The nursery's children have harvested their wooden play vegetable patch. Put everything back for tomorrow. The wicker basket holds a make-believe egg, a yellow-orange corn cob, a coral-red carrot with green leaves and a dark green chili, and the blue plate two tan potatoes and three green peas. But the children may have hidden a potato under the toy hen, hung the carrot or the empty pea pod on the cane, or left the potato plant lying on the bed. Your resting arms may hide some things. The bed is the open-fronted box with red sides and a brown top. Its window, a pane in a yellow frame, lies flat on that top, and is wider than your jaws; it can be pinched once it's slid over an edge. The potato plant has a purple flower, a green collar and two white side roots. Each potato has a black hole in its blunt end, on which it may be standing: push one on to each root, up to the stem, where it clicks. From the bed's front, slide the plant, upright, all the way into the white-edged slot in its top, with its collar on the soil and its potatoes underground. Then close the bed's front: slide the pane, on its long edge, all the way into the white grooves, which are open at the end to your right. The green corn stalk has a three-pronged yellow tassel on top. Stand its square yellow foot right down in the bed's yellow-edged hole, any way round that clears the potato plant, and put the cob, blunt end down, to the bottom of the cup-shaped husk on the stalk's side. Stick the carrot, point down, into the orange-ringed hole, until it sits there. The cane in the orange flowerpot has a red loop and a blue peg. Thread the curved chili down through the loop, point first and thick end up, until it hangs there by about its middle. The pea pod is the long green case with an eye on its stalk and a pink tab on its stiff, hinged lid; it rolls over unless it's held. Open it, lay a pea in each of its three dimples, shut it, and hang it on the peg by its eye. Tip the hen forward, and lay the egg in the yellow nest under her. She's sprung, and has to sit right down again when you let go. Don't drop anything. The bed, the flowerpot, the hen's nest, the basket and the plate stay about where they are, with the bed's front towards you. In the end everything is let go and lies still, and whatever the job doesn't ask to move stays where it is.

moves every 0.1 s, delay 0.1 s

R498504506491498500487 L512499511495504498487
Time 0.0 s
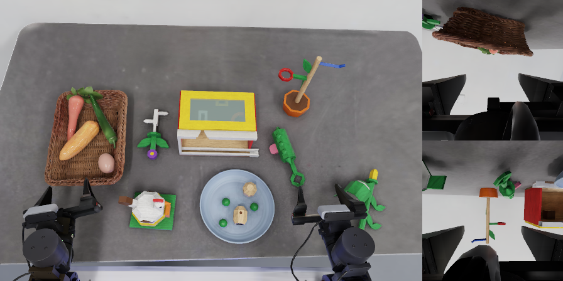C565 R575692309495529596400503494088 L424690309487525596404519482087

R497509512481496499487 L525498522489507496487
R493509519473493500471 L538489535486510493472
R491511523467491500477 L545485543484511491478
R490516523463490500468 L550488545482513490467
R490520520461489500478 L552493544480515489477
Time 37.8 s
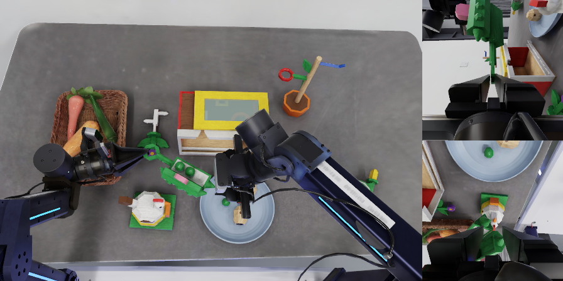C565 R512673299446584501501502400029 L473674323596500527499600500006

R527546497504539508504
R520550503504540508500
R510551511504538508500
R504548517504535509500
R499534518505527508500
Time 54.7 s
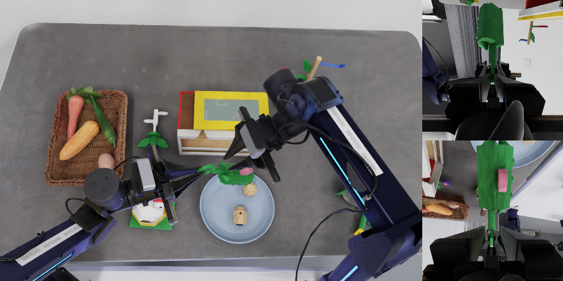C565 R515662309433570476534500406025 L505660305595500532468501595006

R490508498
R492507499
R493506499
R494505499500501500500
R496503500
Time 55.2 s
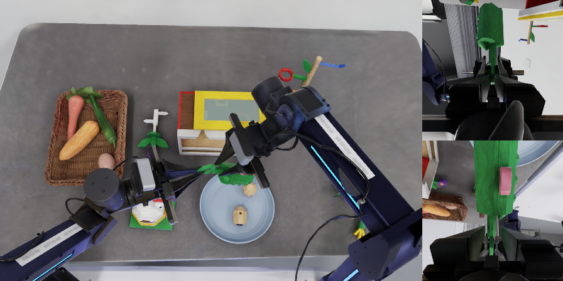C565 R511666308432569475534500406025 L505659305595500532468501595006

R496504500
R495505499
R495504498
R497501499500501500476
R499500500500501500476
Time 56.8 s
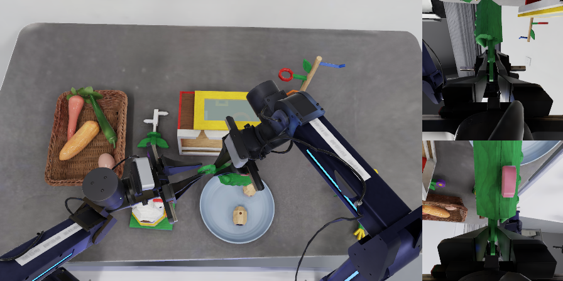C565 R509668307432569475533499406013 L504658306595499532468500595018

L473507493500499503500
L467510495500498506500
L464520510506493517500
L463528525511488527500
R514500501503508502490 L461535535514488536506
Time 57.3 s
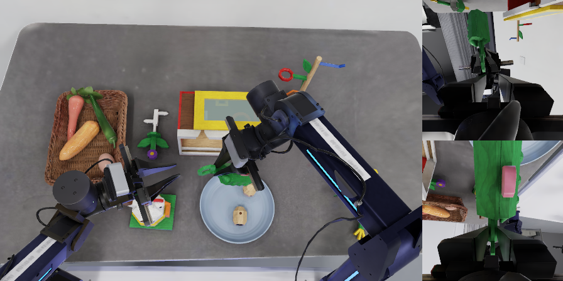C565 R509668307432569475533499406013 L490660307592506540461488591018

R528500502505517505490 L460536537514489540506
R543498512509527509490 L459537537512494543506
R550498522511532512490 L458537536510498545500
R551497532512535514490 L458536534507504545500
R550495537513535514490 L458535533504508546500
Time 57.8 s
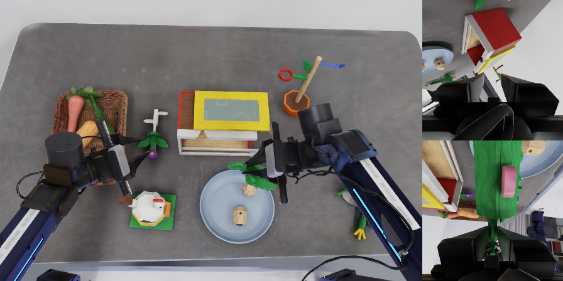C565 R528669311423563509497511401013 L471674327567547558471445578026

R550494543513535514490 L459535532500513545505
R551493546513535514490 L459533530497516544505
R551491548514535514490 L459533528493520541505
R552490548515535514490 L460532527489523539500
R555489550515537513490 L460532526485527536500
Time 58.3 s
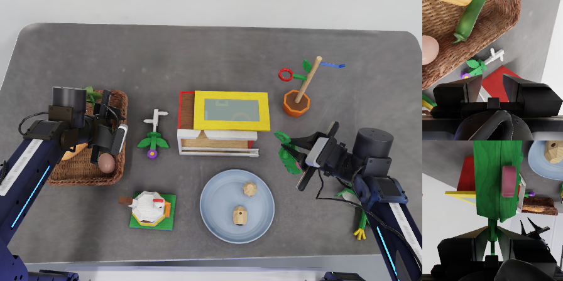C565 R555670332436539566437522426013 L450688349529584546535446577033

R557488550515538513490 L461531524481530533500
R557487550515538513490 L462530520479532528500
R557486550516538513490 L464529517477532524500
R555485552516537512490 L472523509479526517500
R554485553516536512490 L480518500481520512500
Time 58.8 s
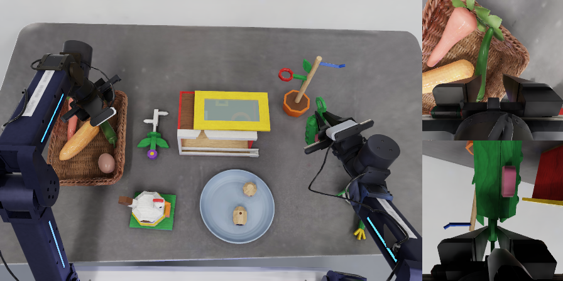C565 R577671353473519594406516470013 L434698364504598519578485561033

R547483554516533511490 L491511493487511505500
R542484552515530510490 L497508489492504502500
R531486540512523508490 L499506490494501500500
R523488527509517506490 L500505492495501500500
R514490513506510504490 L500505492495500500500
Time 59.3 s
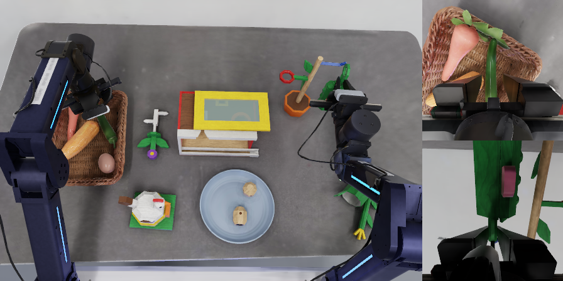C565 R594670376513504599401505513013 L430700365498600510586497551033

R508491504505506502490 L500507491495500500500
R505492500504503501490 L500505493497500500500
R504493500503503500490 L500502496
R504493500503503500490
R504493499503503500490
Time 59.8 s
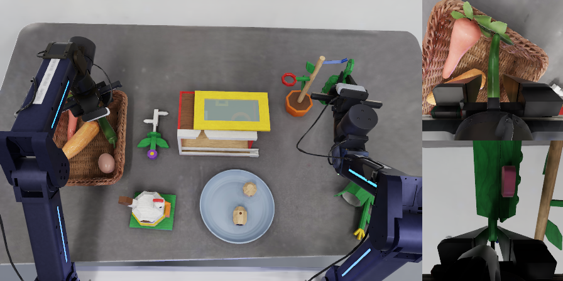C565 R596669378518502598402502518013 L430702363498600506586499551033

R503494499503502500490
R501497500
hold
hold
hold
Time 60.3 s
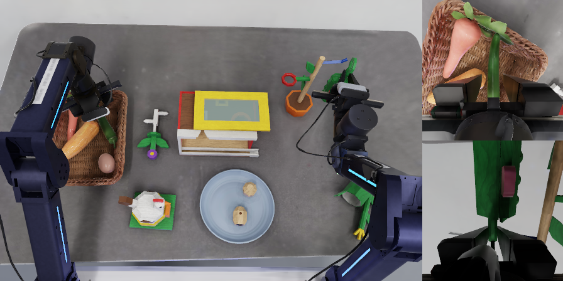C565 R597667378520499598402502520013 L430702363498600506586499551033

hold
R502499505500493501490
R505499510500486501490
R505500513500481500490
R503502513499481500490
R494503509499485500490
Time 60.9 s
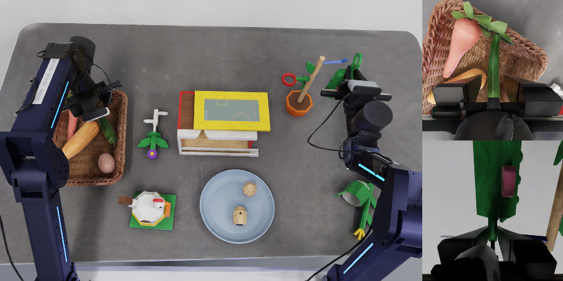C565 R600666382506498600400501506013 L430702363498600506586499551033

R490503505499490501490
R486505502499494501490
R484505500499497500490
R484508499
R487509499
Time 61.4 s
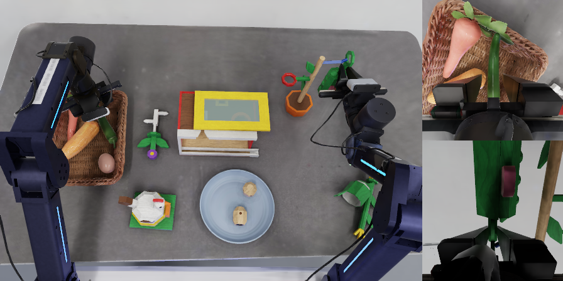C565 R595668384493499600400500493013 L430702363498600506586499551033

R489507499
R489506499
R492504499
R494503499
R494502499
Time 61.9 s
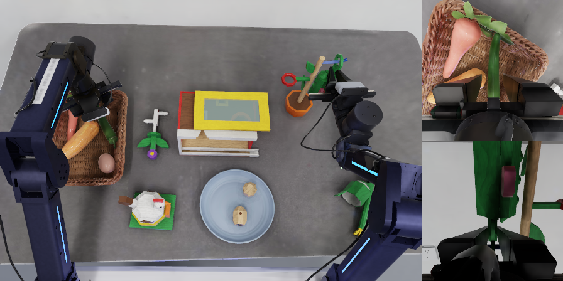C565 R589670383493499600400500493013 L430702363498600506586499551033

R492502499
R495502500
R498504500
R498506500
R498506500
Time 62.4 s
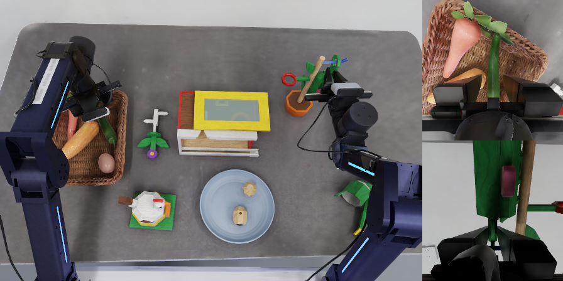C565 R588671383494499600400500494013 L430702363498600506586499551033

R498504499
R498502499
R499502500
R499502500
R498502500
R498501500
hold
L500509501
L500516501
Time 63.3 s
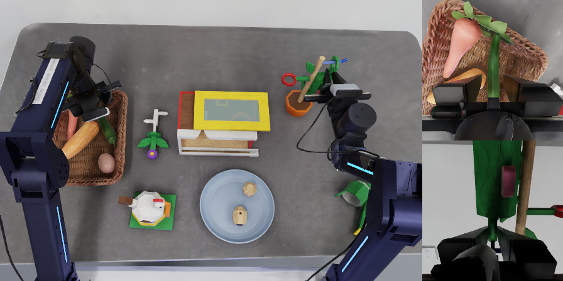C565 R588672383495499600400501495013 L430703363498600506586499551033

L500517502
L500515503
L500513502
L500512501
L500511501
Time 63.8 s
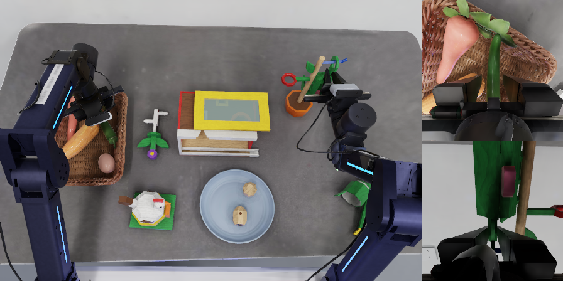C565 R588672383495499600400501495013 L430708363498600506586498551033

L500509501
L500510501
L500510501
L500510500
L500507499499500500494
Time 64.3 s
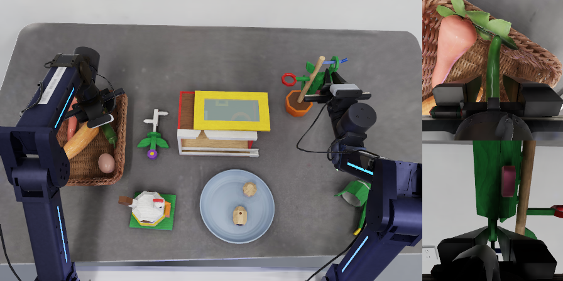C565 R588672383494499600400501494013 L430711364498600507586498551033

L500504500499500500494
L500503500499500500488
L500503499499500500488
L500503499499500500488
L500503499499500500488
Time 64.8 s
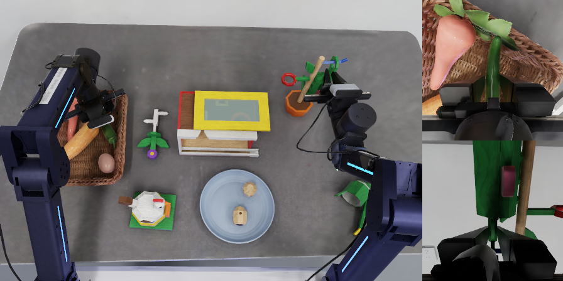C565 R587672383494499600400501494013 L430712364498600507586498551021

L500502499499500500489
L500502499499500500489
L499502499499500500494
L500502499499500500494
L500502499499500500494
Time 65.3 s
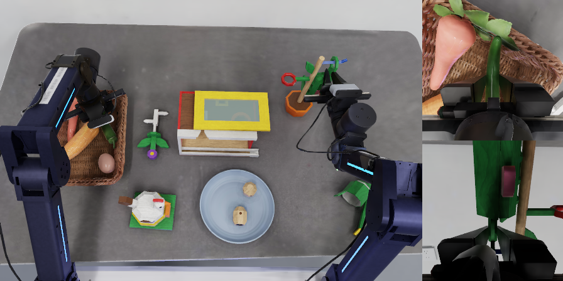C565 R587672383494499600400501494013 L430712364498600506586498551020

L500502499500500500504
hold
hold
hold
hold
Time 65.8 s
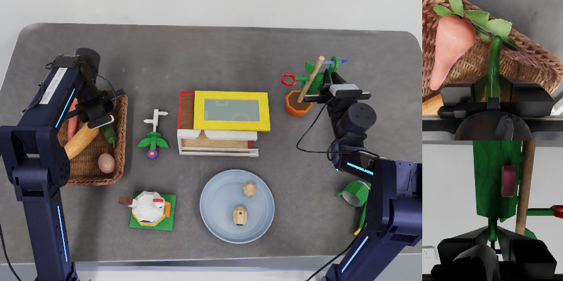C565 R587672383494499600400501494013 L430712364498600507586498551020

R500500500500500501514
R500500500500500501514
R502500492500500500512 L500493498
R508501485 L500484497
R506499475499501500500 L500472495
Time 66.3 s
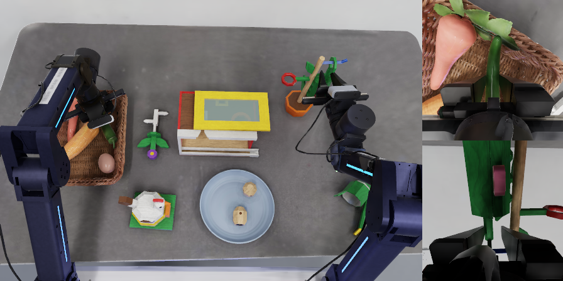C565 R586673381491500600400500491026 L430712363498600506586499551020

R503497469499501499500 L501463496
R485494463490494498500 L514459490506497495500
R469493459482487496500 L527460483509495491500
R455495455475481495506 L542461481514492487500
R452503453471480494506 L550463480518490484500
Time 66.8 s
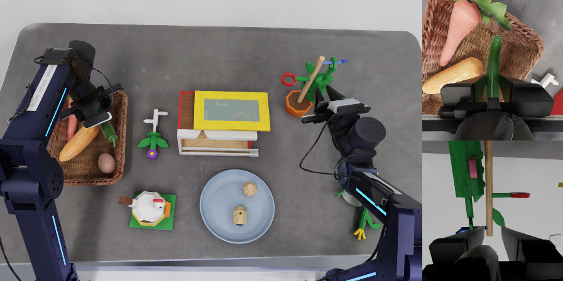C565 R576668365478513597403500477027 L436697357504599511584491554020

R451505452469479494507 L554465480520488482500
R452504450469479494500 L555465482521487482500
R452504448469479493505 L555467482521487481500
R452503447469479493500 L556468482521487480500
R453500447470479493500 L556469481521486479500
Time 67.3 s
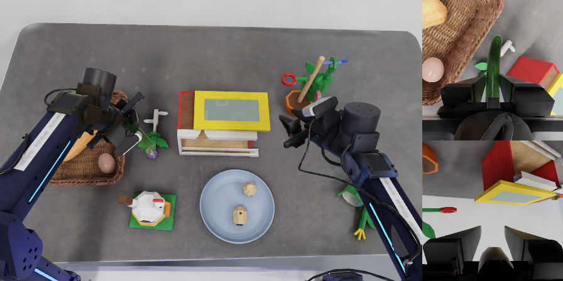C565 R549665342448553567418489444036 L461685343524589538568456559020

R454499447471479493500 L556469482522485480500
R456498448472480493500 L555471481522484479500
R457497449473480494500 L555471481523484478500
R469498461479485495500 L553473482522484478500
R480499471485489496500 L552474483522484477500
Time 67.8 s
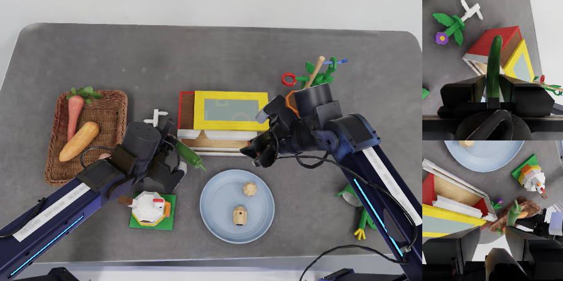C565 R525663319437576517439466428037 L488678330536566566542425551020

R494499486493495496500 L539476488518487480500
R501500495498498498500 L527478493514489483500
R505500500 L512480500509492489500
R504500501 L504484502505496492500
R504500501 L500485503504498494500
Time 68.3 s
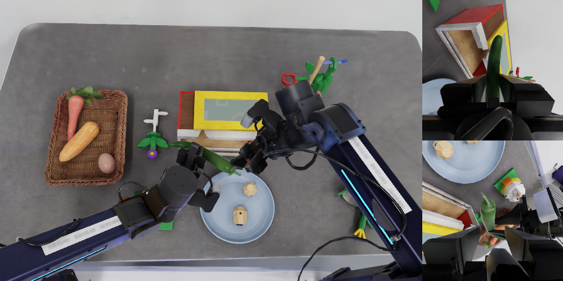C565 R521663314438579504444460428037 L503675324536546581522411541020

R504500501 L501486503503498495500
R504500501 L501486503503498495500
R503501501 L501486503503499495500
R502501501 L501489502502499496500
L501493501
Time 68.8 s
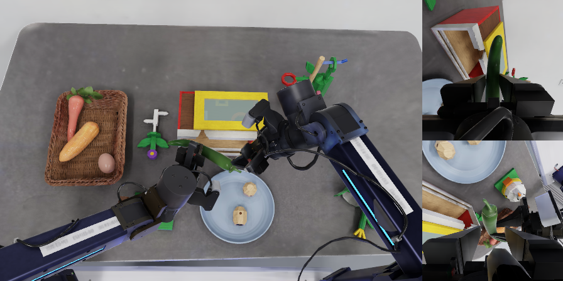C565 R521662314439579504444460427037 L503673324537543582518410539020

L501497501
hold
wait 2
R495507501500502500500
R491512502500502501500
R489512503500503502500
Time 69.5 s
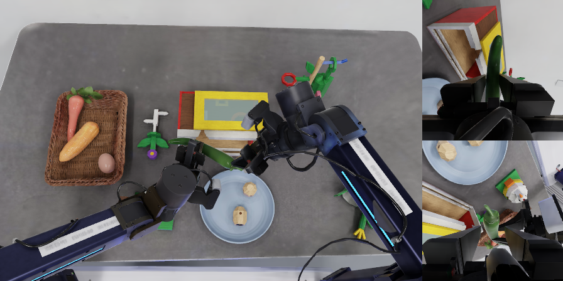C565 R521664314439579505443461428037 L503672325537542583516409539020

R490508504500503502500
R491506503
R492506503
R493506502
R495505502500501501500
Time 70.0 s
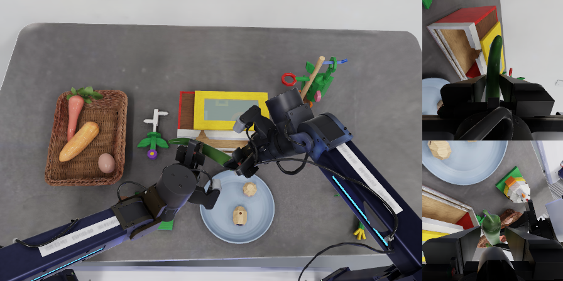C565 R517669314438578506442460429037 L503672325537542583516409539020

R494505502
R494505502
R494504502
R496502501500501501494
R498500501500501501494
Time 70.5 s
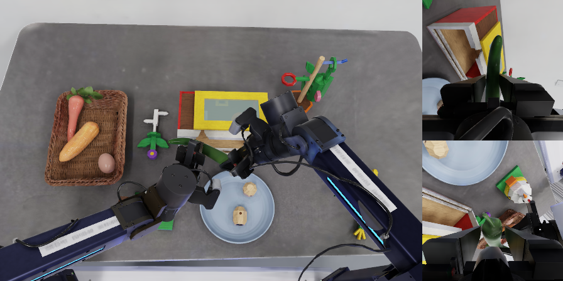C565 R516671315438578506442459430036 L503672325537542583516409539020

R498499501500501500488
R498499501500500500488
R498499500500500501488
R498499500500500501488
R498499500500500501488
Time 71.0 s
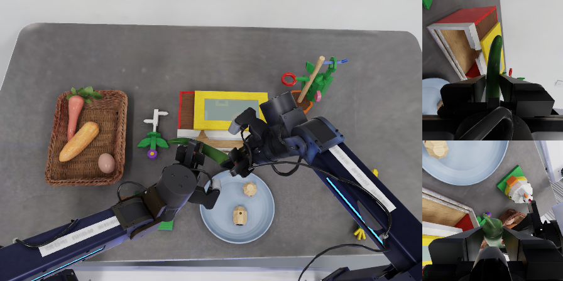C565 R516671315438578507441460430027 L503672325537542583516409539020

R499499500500500501494
R499499500500500501494
R499499500500500501494
R499499500500500500504
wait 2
L500500499500501500514
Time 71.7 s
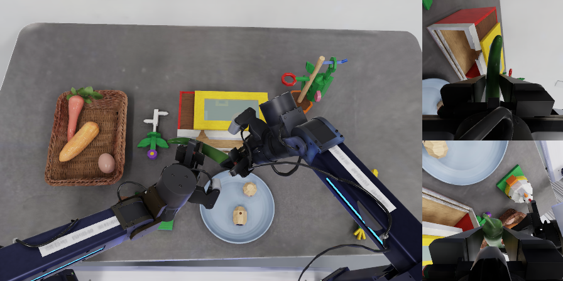C565 R515671315438578507441460430026 L503672325536542583516409539020

L500500499500501500514
L497497492500501500509
L493494486
L486491478499500501500
L480492474497499501500
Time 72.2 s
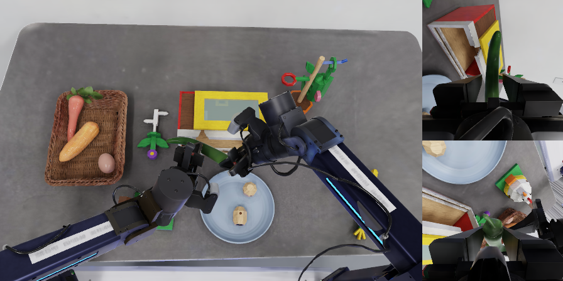C565 R515671315437578507441459430026 L502669321539541582516409538032

L463500478488501501507
L448510482480503501507
R510497509506496494500 L440520486472505501511
R519493519513492488500 L440527486468507500508
R531489529521486480500 L442530490467509500511
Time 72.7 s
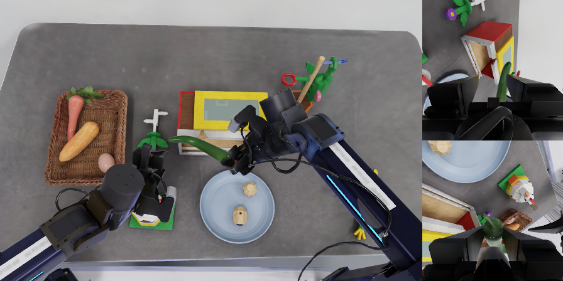C565 R518669319442581510442468425026 L477670314541563566516424563046

R538487533524483474500 L445531493467511499507
R542486536526481471500 L449533499467512498510
R543486536526480471500 L452535503468512497507
R543486537527480471500 L456536508469512496507
R542484538527480471500 L458536513470511496500
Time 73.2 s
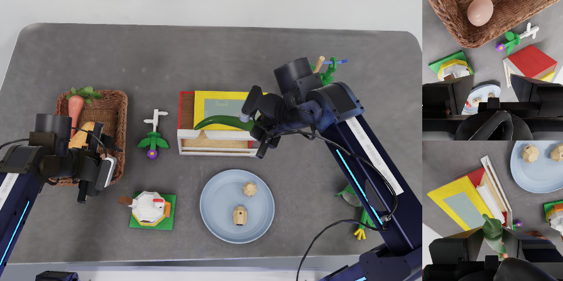C565 R534662334469590532460518410026 L452684318546584527523460589059

R540482540527480471500 L464535516472510496500
R540480542528480471500 L468534517473509496500
R540479542528481472500 L478526512479507497500
R539478542528481472500 L485518505483505498500
R538477542529480472500 L494507497490503499500
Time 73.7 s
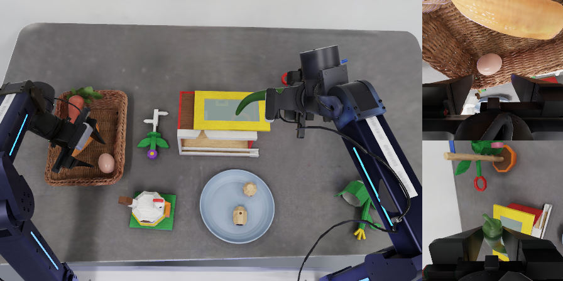C565 R554655353493578562505563422026 L436700331550586489532493595062

R536476542529480471500 L498502492494501499500
R534474541528481472500 L501499491496501499500
R532475540527481473500 L501499492496501499500
R523479531522484479500 L501499492496500499500
R515483522517487484500 L501499492496500499500
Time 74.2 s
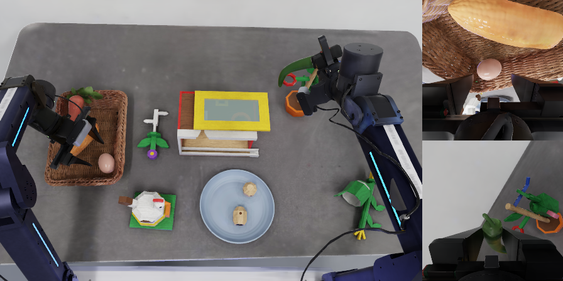C565 R572646371498548588552575460026 L435702331550585485533497594062

R504491511509492492500 L500500494497500499500
R500496505504496497500 L500500496
R498500501
R499501501
hold
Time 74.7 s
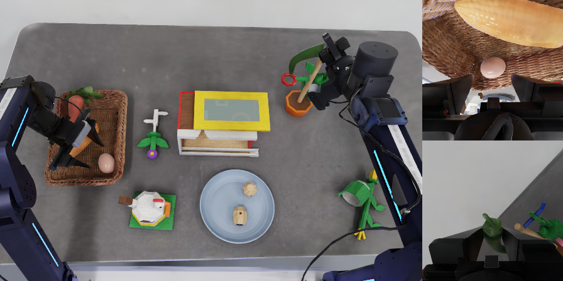C565 R575643375494538592563573474026 L435701329551584482533500594062

hold
hold
hold
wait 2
R500507500500502499500
R500514501500503499500
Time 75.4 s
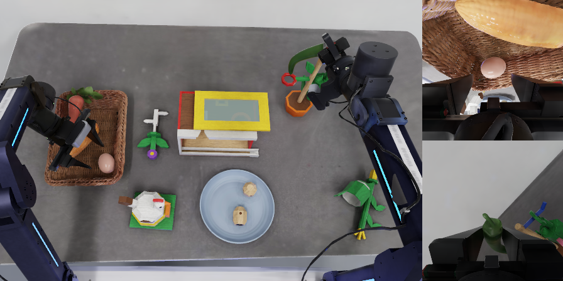C565 R574643375494538592563573474026 L435701329551584482533500594062

R500515499501505499500
R500512499501507500500
R500511498501508498500
R500512497500509497500
R498512498498509493500
